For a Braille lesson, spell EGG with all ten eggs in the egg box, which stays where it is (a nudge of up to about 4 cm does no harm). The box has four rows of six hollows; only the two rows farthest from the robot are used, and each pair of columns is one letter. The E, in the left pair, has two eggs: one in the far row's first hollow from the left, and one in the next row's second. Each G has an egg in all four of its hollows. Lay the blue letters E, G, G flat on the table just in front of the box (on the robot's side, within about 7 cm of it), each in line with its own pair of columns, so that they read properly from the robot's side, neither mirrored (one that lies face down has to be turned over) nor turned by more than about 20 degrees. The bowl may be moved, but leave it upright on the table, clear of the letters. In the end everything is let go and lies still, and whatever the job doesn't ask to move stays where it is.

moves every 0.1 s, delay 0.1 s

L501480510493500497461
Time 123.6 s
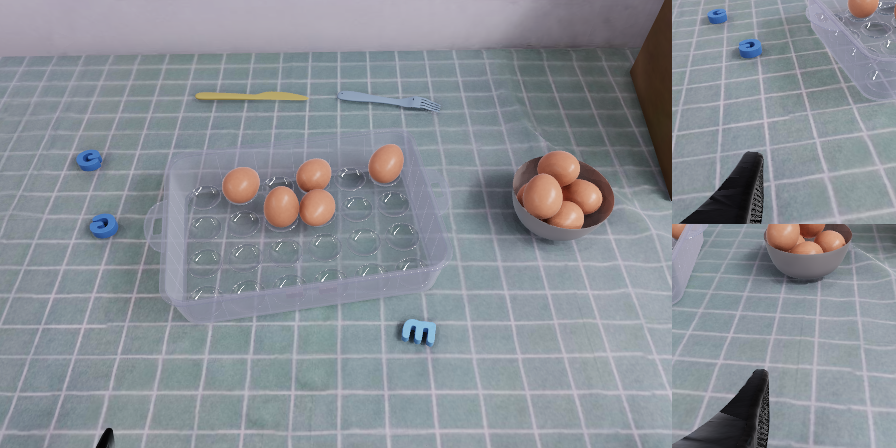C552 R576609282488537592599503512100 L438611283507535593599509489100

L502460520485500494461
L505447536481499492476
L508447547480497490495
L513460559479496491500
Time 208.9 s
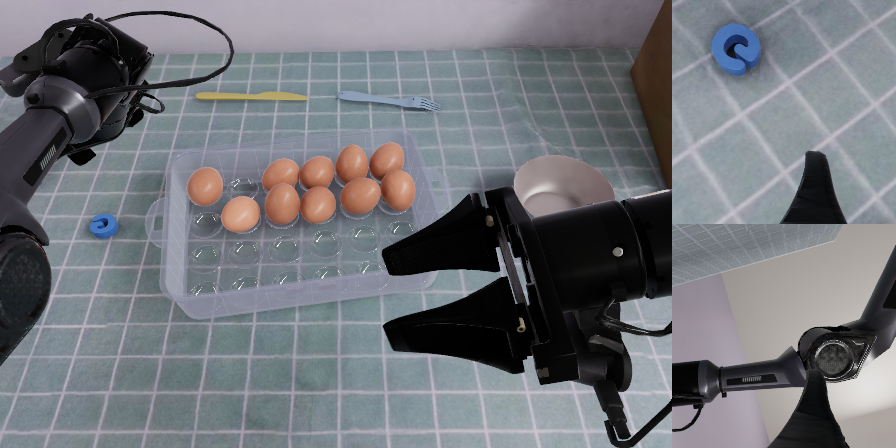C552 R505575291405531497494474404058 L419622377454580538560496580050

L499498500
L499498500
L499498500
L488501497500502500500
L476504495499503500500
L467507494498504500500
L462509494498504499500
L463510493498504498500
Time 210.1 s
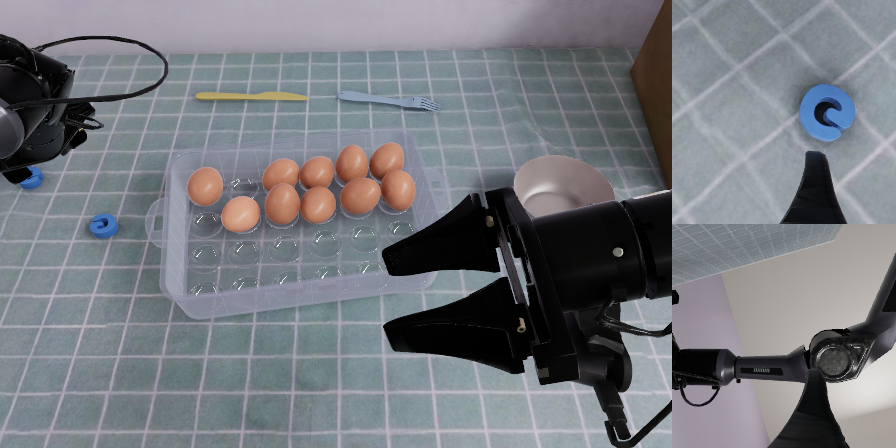C552 R505575291405531497494474404058 L398627372457582536566502575050

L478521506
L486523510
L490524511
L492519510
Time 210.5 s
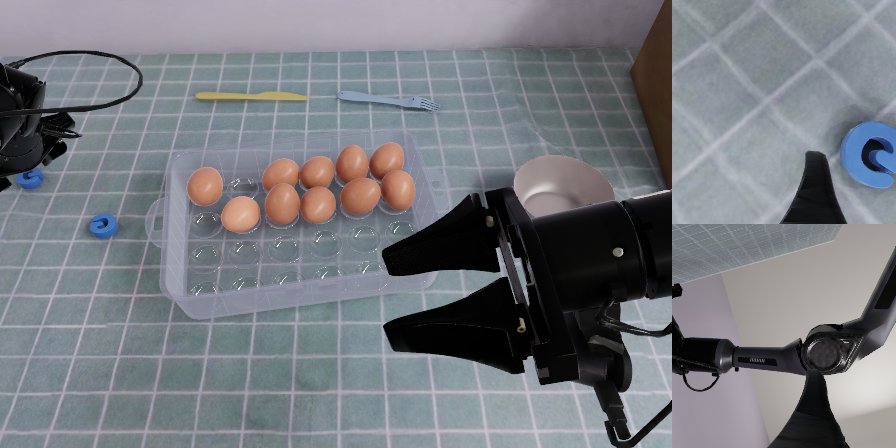C552 R505575291405531497494474404058 L393633374457583536567502574050

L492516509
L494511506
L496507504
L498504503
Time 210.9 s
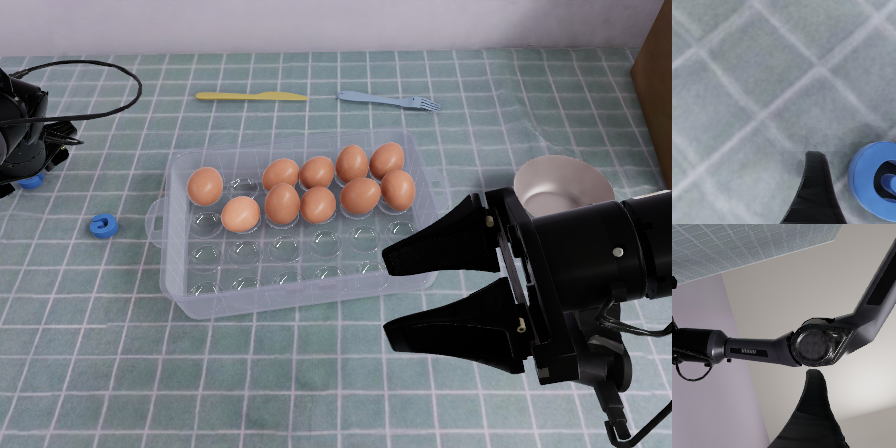C552 R505575291405531497494474404058 L391636375457583536567502574050

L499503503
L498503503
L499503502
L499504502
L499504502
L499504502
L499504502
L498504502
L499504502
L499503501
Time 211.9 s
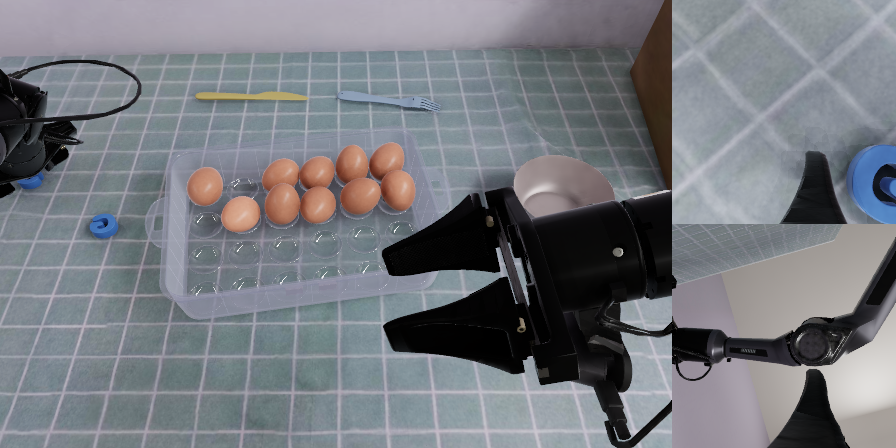C552 R505575291405531497494474404058 L391636375458583536567501574050

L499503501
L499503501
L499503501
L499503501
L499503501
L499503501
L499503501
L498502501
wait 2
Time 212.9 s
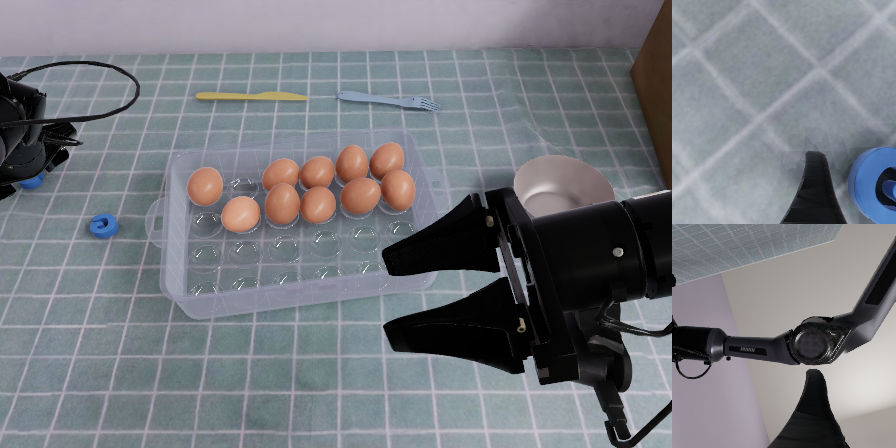C552 R505575291405531497494474404058 L391637376459583537567500574050

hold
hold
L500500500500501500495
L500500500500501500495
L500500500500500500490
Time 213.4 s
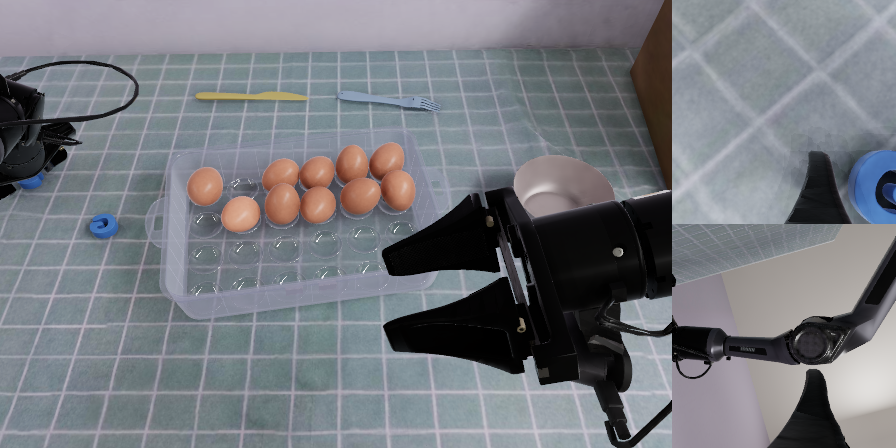C552 R505575291405531497494474404058 L391637376459583537567500574046

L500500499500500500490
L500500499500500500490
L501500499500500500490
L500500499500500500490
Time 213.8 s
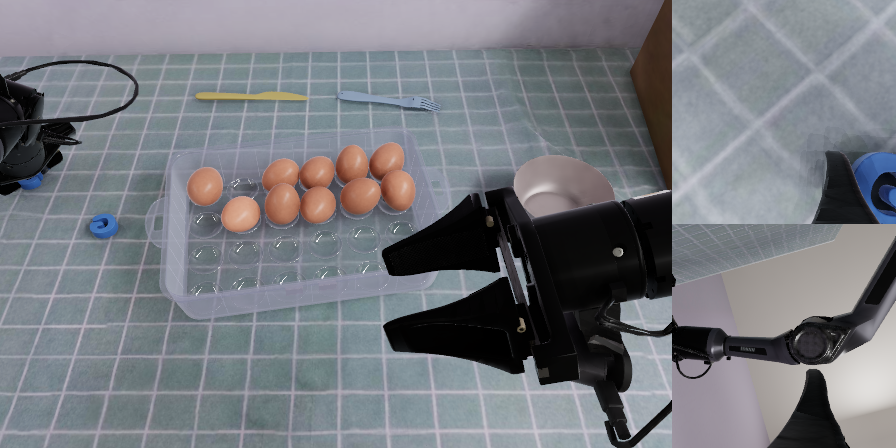C552 R505575291405531497494474404058 L391636376459583538567500574031

L500501498500500500490
L500501498500500500495
L500501498499499500495
L504485494499499500495
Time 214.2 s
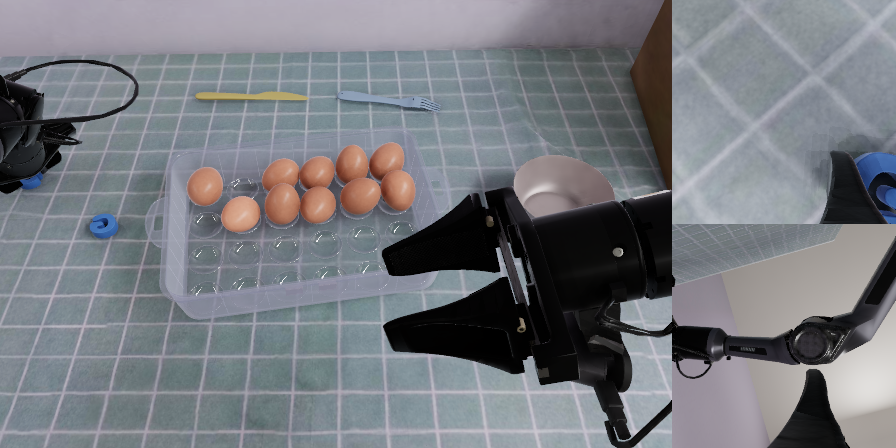C552 R505575291405531497494474404058 L391636377459583538568499574031

L508469490499499500505
L530459483499503494500
L552455479499508488500
L570462474499513481500
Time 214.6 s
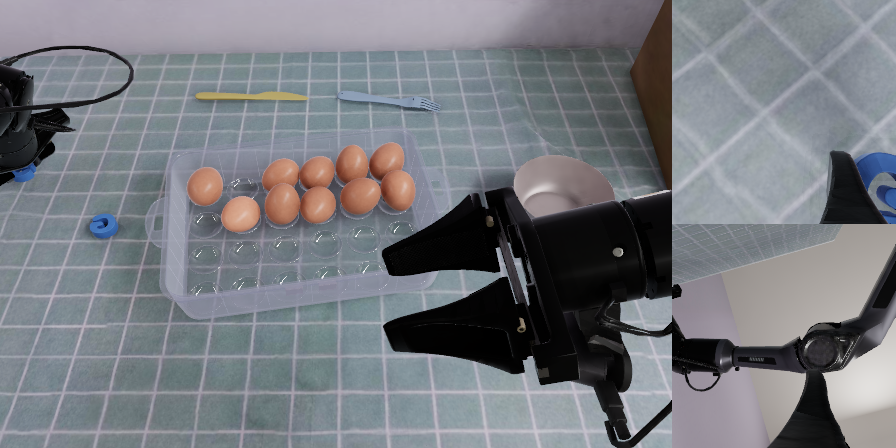C552 R505575291405531497494474404058 L396626373464585539569496572031

L580471470498515477500
L582476465498515476500
L582477462499515476500
L579475459501515476500
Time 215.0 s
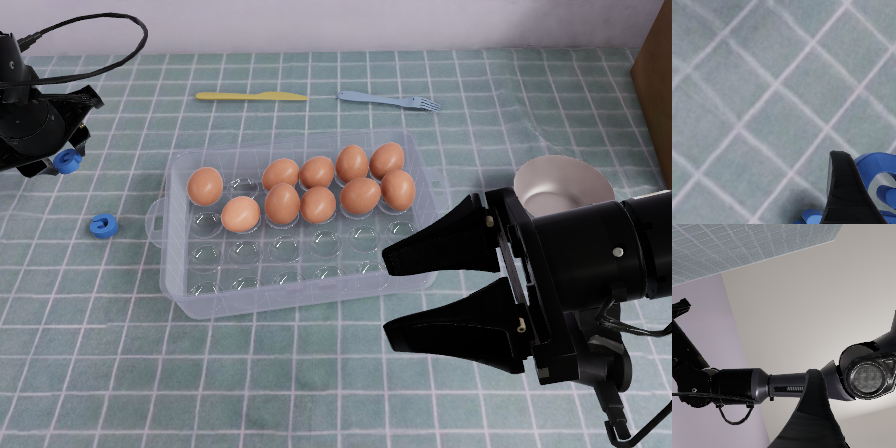C552 R505575291405531497494474404058 L421616363493591542576477561031

L577473456502514476500
L575471455503514476500
L574470454504513476500
L571469452505513476500
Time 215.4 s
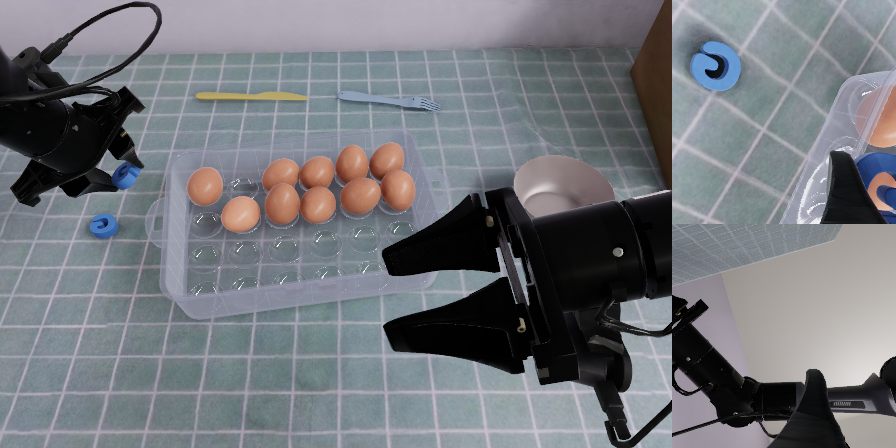C552 R505575291405531497494474404058 L445607348524587542575455550031

L569469450506512475500
L565467446507511474500
L561466443507510474500
L558464440508510473500
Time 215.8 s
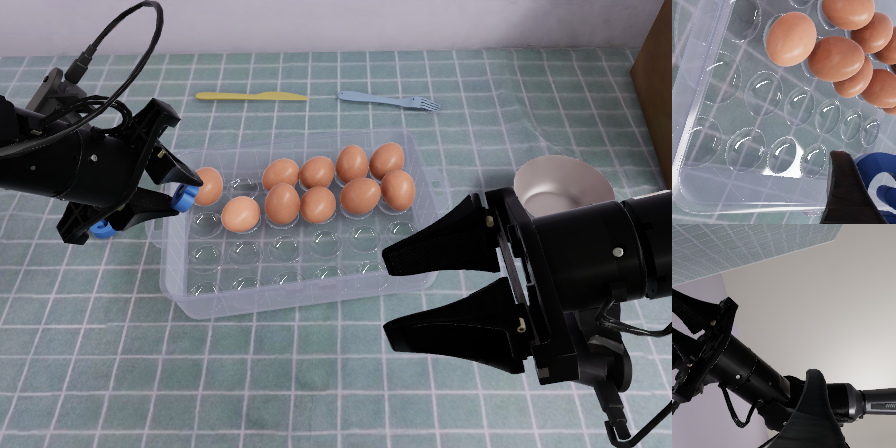C552 R505575291405531497494474404058 L465597331552573543563433538031

L556464439508510472500
L550466434509508471500
L545467431509506471500
L534473432509503470500
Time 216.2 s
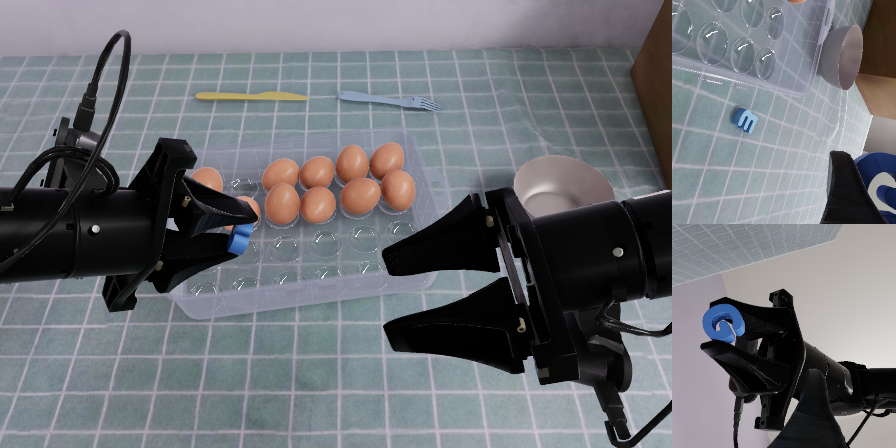C552 R505575291405531497494474404058 L481585309575549544541413526031

L526479436508501470500
L515488459505500480500
L508493480503501490500
L503496493501501496500
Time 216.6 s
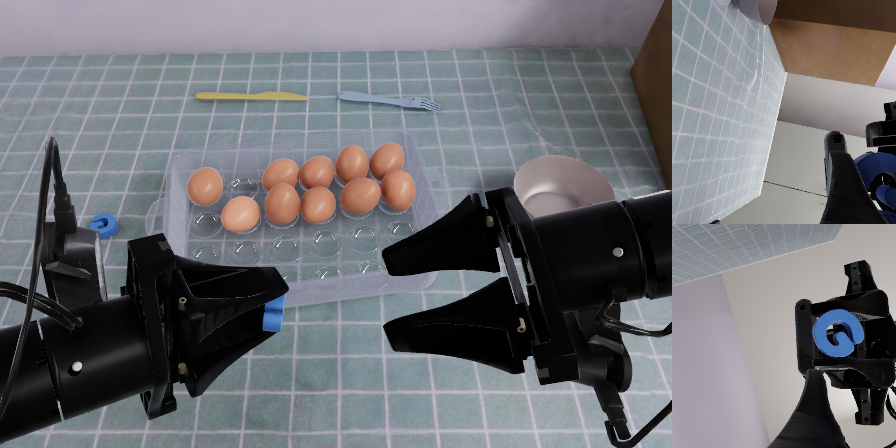C552 R505575291405531497494474404058 L487580295584526547518404521031

L502499495
L503500494
L503501494
L503501494
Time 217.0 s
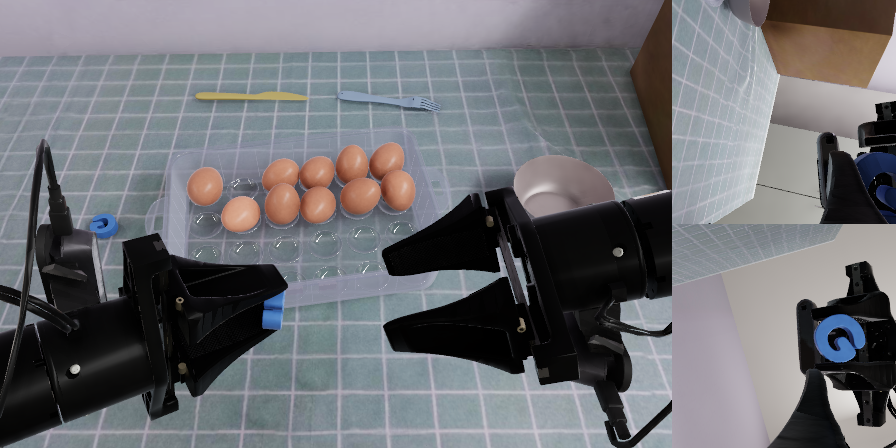C552 R505575291405531497494474404058 L487580295584525548517404521031

L502500494
L502500494
L503500494
L503500494
L502500495
L503500494
L503500494
L502500495
L502500495
L503500494
L503500494
L503500495
L502500494
L502500494
L503500495
L503501494
L503501495
L502501495
L503501494
L503501494
L503501495
L502500495
L502500495
L503500495
L503500494
L502501495
L503500495
L503500495
L502500495
L502501495
L503501495
L503500494
L503501494
L503501495
L502500495
L502500495
L503501495
L503501494
L502500495
L503500495
L503500494
L502500495
L502501495
L503501495
L503500494
L503501494
L503500495
R490503501 L502501495
R480506502 L502500495
R475508503500499500500 L503500495
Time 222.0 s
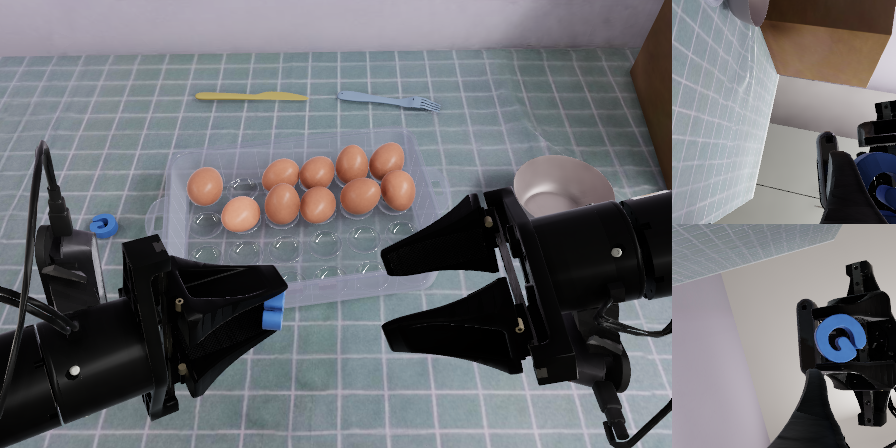C552 R503576290405531496495473404058 L487580295584525548517404520031

R474507504 L503501494
R475505504 L502501495
R476504504 L503500495
R478503504 L503500494
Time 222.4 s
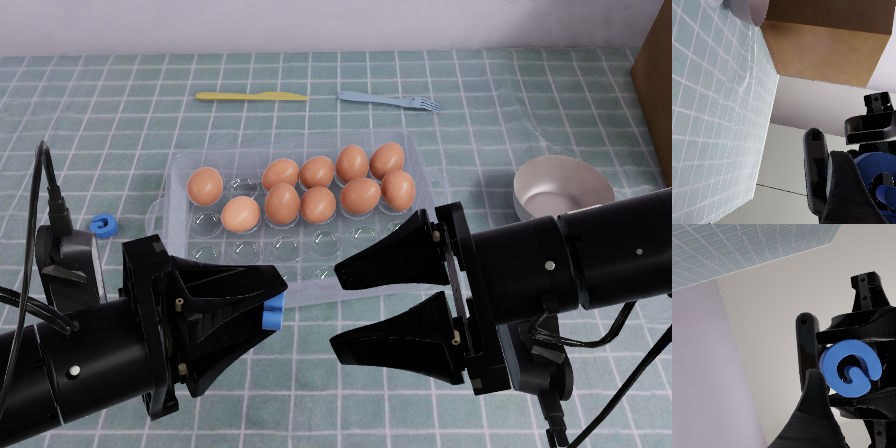C552 R497579290405531495496472404058 L487580295584525548517404520031

R479503503 L503501495
R480502503501501501500 L502501495
R481502503 L502501495
R487500503 L503500494
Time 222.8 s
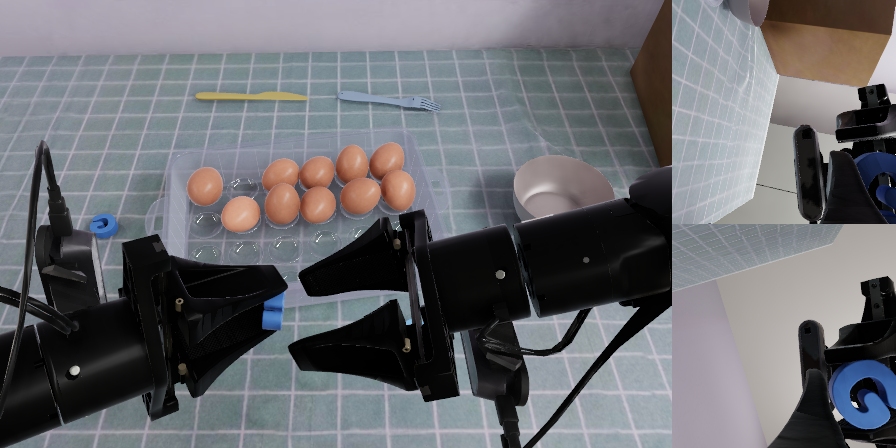C552 R490581290405530495496472404058 L487580295584525548517404520031

R492499503 L503500494
R495498503 L502501495
R496498503 L503501495
R496498503 L503501494
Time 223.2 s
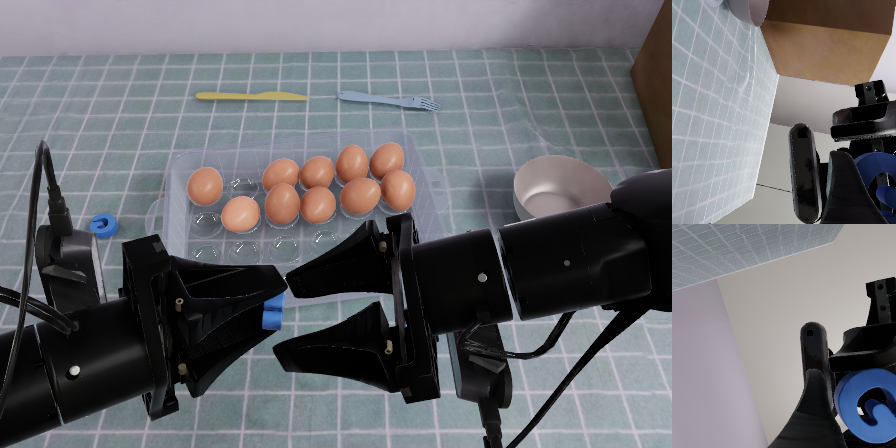C552 R489581291405530495496472404058 L487580295584525548517404520031

R496498503 L502501495
R496498503 L502500495
R497498503 L503501494
R498499502 L503500494
L502501495
L503500495
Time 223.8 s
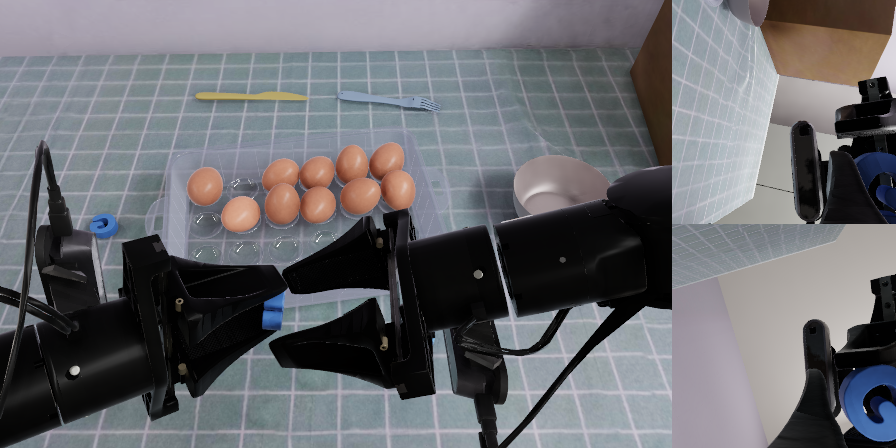C552 R488581291405530496495473404058 L487580295584525548517404520031

L503500494
L503501495
L502501495
L502501495
L503501495
L503500494
L503501494
L503501495
L503501495
L502500494
L502501495
L503501495
L503500494
L502500495
R500500500500500500495 L502501495
R500500500500500500495 L503501494
R500500500500500500490 L503500494
R500500500500500500490 L502501495
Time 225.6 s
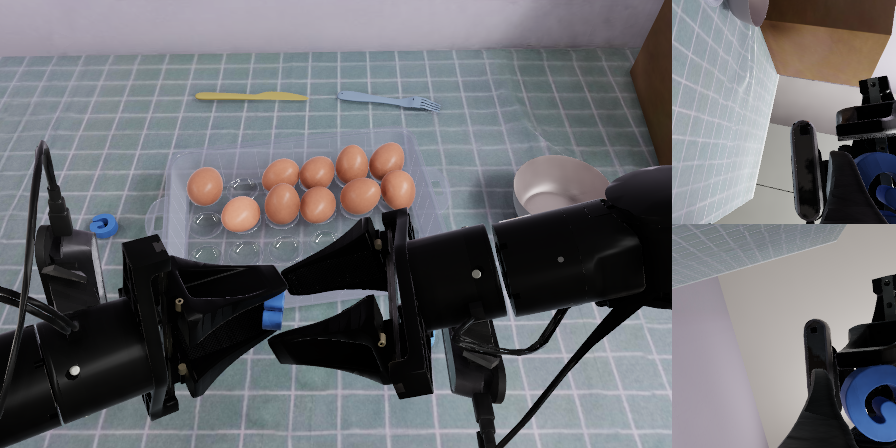C552 R488581291405530496495473404049 L487580295584525548517404520031

R500500500500500500490 L503500495
R500500500500500500490 L503500495
R500500500500500500490 L502501495
R500500500500500500490 L503501494
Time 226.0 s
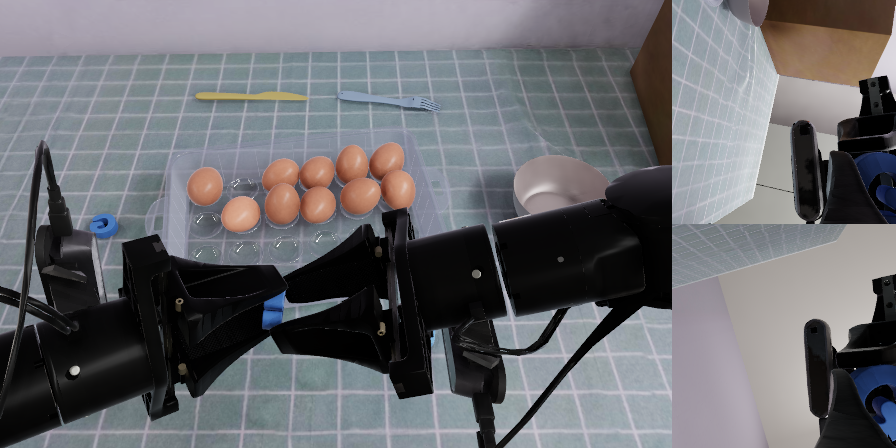C552 R488581292405530496495473404036 L487580295584525548517404520031

R500499499500499500490 L503500494
R500499498500499500490 L502501495
R500499498500499501495 L503501495
R500499498500499501495 L503501495
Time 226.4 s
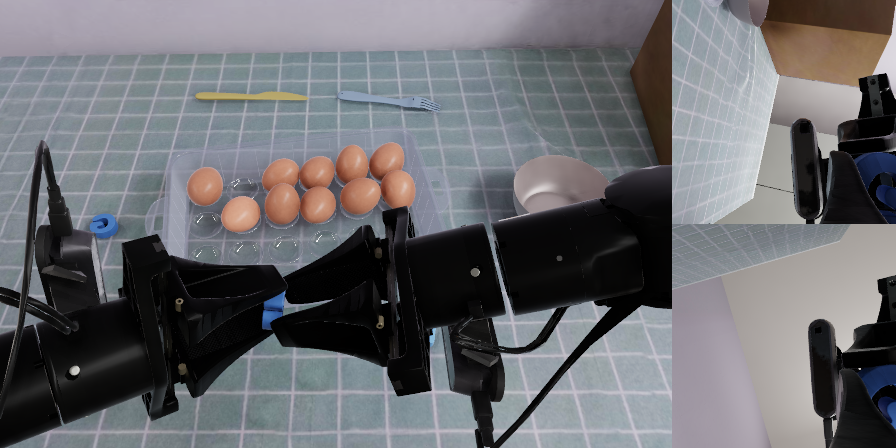C552 R488581292405531497494473404031 L487580295584525548517404520031

R500499498500499500495 L502501495
R500499498500499500505 L503501494
R500499498 L503501494
R500499498 L503501495
R500499498 L503501495
R500499498 L503501494
R500499498 L503501494
R500499498 L503501494
R500499498 L503501495
R500499498 L503501494
L502501495
L502501495
L503500495
L503501495
L503501495
L503501495
L503501495
L503501495
L503501495
L502501496
L502500496
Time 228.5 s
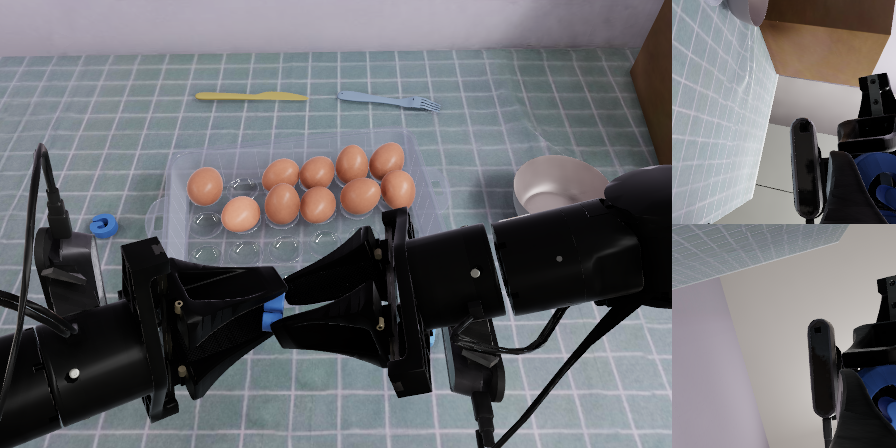C552 R488581292405531496495473404031 L487580294584525548517403520031

L502500497
L502500497
L502500497
L502500497
L502500497500502500520
L502500497500502500520
L501500498500501500511
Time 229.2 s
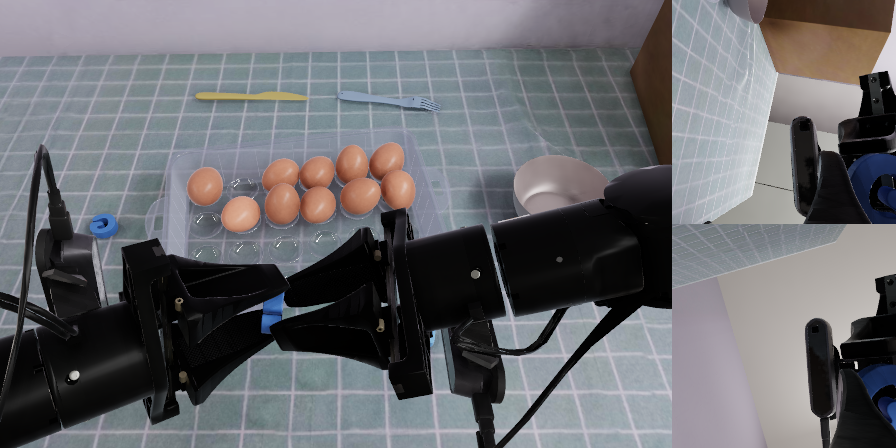C552 R488581291405530495497473404031 L487580294585524547516403520049

R501501504
R501501504
R501501503
R500501503
R501501504
R501501503 L488497494
R501501503 L477494487
R501502503 L467496496505501508500
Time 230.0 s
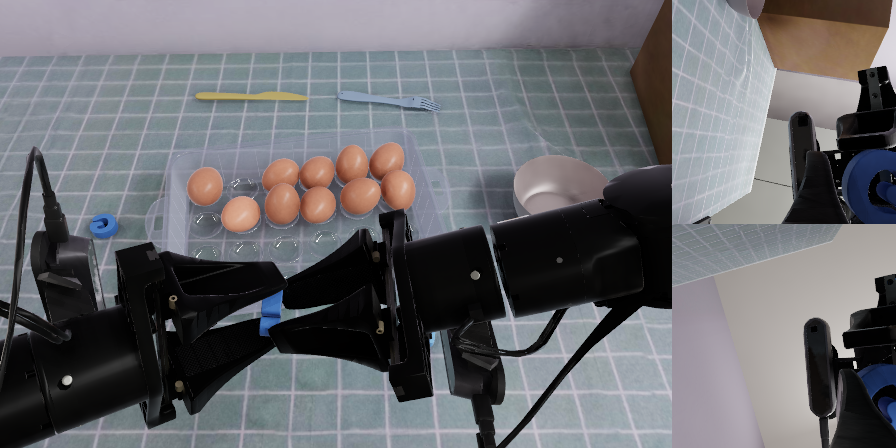C552 R488580291405530495497473404031 L484578292585523547516403519049

R501501503 L463501507508502515500
R501514502516494493500 L459508531516505526500
R501526501532486486500 L457513550521507533500
R503539502544479482500 L453522560522509537500
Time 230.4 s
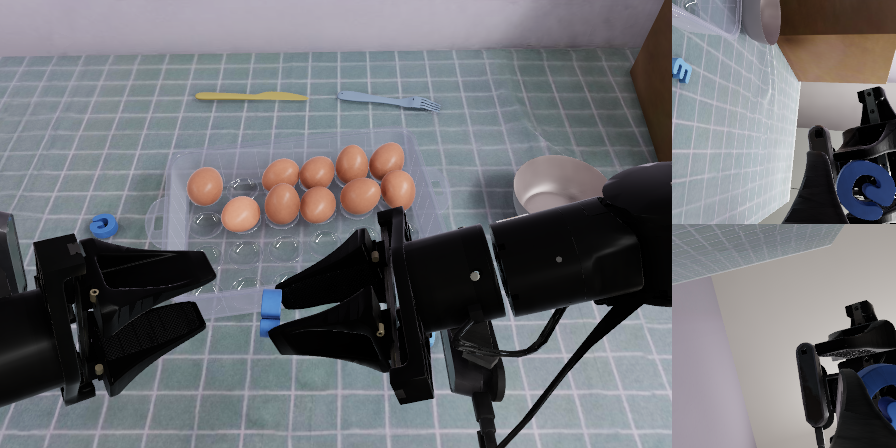C552 R488582290407535493503487401031 L472579299580534549538407503049

R505550505547477480500 L450528562521511538500
R507551509547474481500 L446533560520512538500
R508548512547472482500 L443534558519513538500
R509544516547470483500 L440537554517515536500
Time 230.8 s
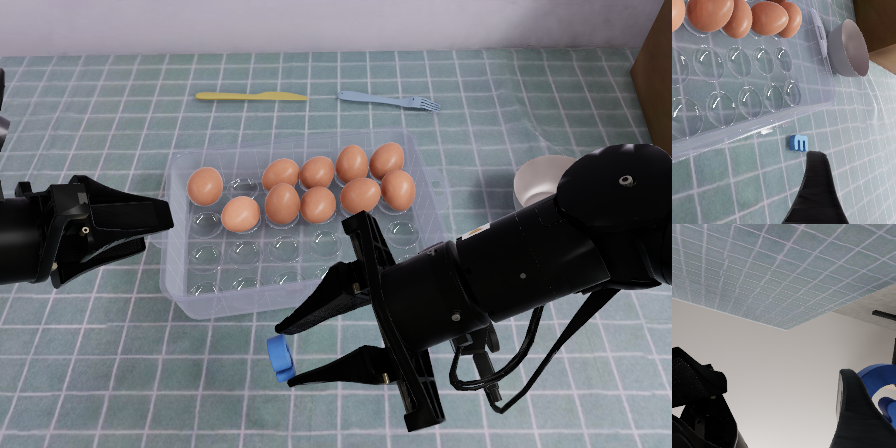C552 R489595290419557489535532412031 L457589319570554547569432476049

R510541518547469483500 L438539551515516535500
R509538520546467484500 L437542547513517534500
R508536522546466484500 L436543544512518533500
R507533524545464485500 L436544538511518531500
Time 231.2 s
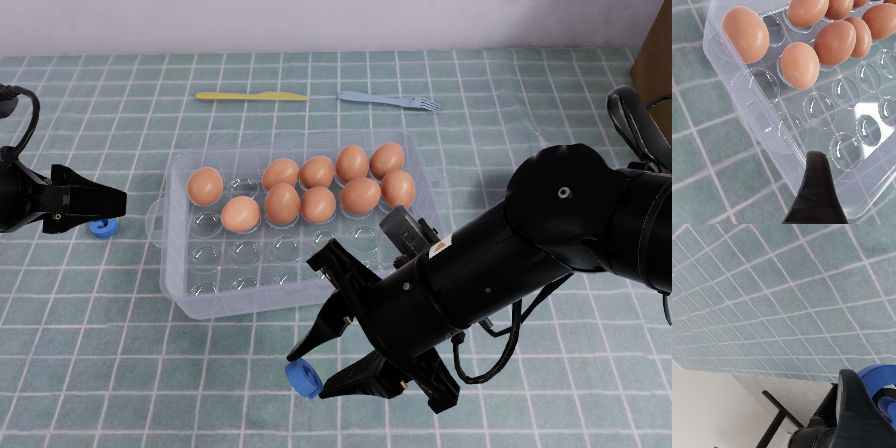C552 R492605292432573491566555449031 L441600333559568544580461454049

R507530525544463485500 L437545533509518529500
R505527526543462486500 L442543527507517526500
R504524526542461486500 L446540523505517524500
R502522528542460486500 L463526515503511516500
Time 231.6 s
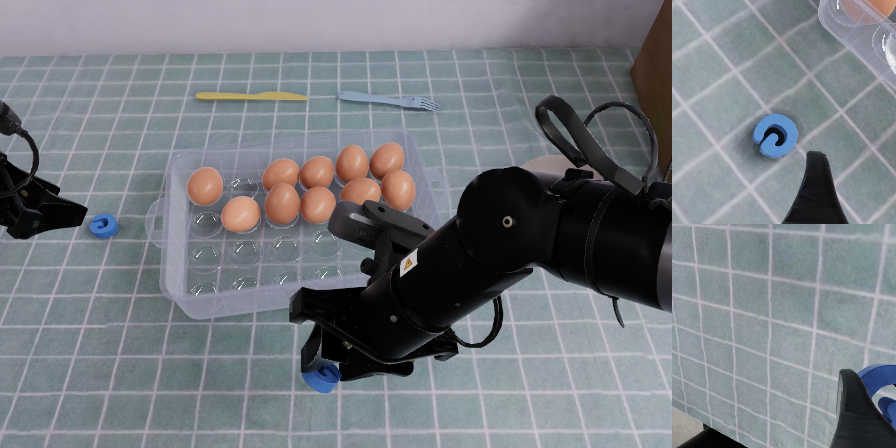C552 R494615298448586502585551517031 L421616345545580540573493432049

R500521530541459485500 L478513508502505508500
R496520530540458485500 L489504504501500503500
R494519529539457485500 L492501503
R491525525531467489500 L493502503
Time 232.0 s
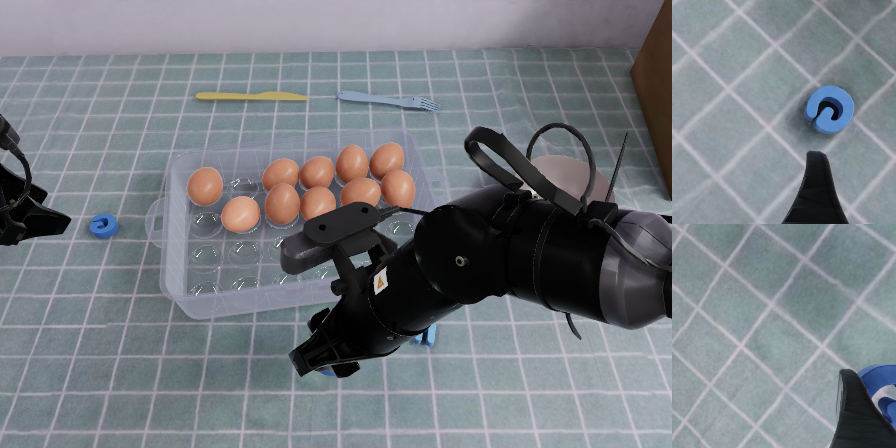C552 R494621304458590513572524565031 L417619346542582538570498428049

R489531522522476493500 L493502503
R490529517513488497500 L493501503
R492525512508494499500 L493502503
R494519510505497500500 L493502503
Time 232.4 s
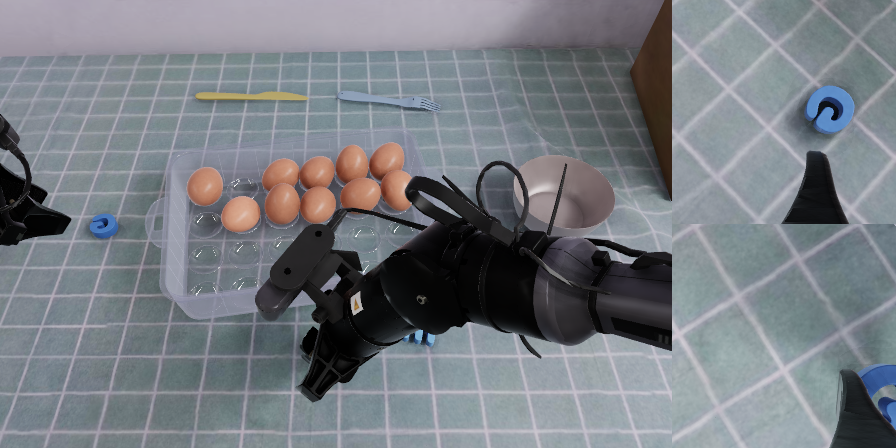C552 R492631309462590521553503584031 L417619346542582538570498428049

R495516508504499501500 L493502503
R497511507503499501500 L493502503
R497506506503499501500 L494502503
R498504505 L495501502
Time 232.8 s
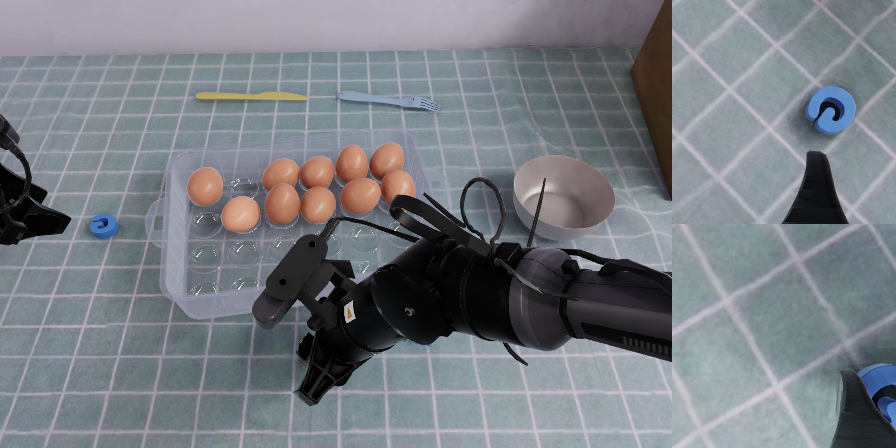C552 R491634310462590522552501585031 L417619346542582539570498429049

R499503505 L496501501
R499503505 L496501501
R498503505 L496501501
R498503505 L496501501
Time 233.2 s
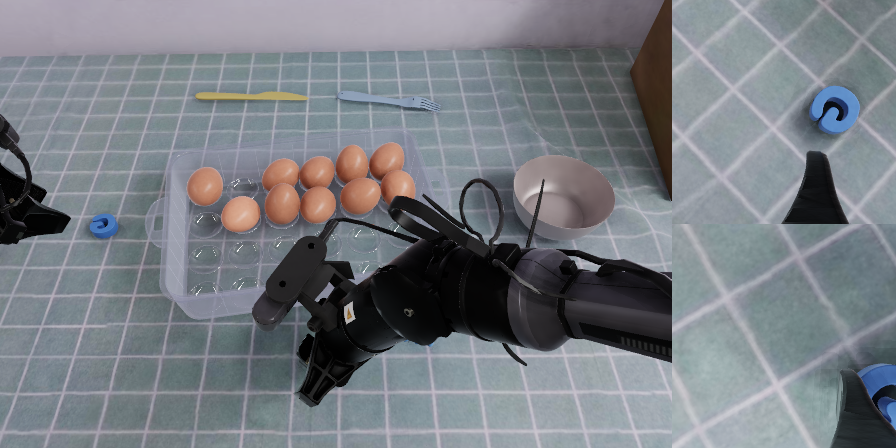C552 R491634310462590522552501586031 L417619347541582539570499429049

R499503505 L497501501
R498502505 L497501501
R498502505 L497500500
R498502504 L498500500
R499502505 L498501500
R499502505 L498500500
R498502505 L498500500
R498502504 L498500500
R498502505 L498500500
R499502505 L498500500
R498502505 L498500500
R498502505 L498500500
R498502505
R498502505
R499502504
R499502504
R500502502
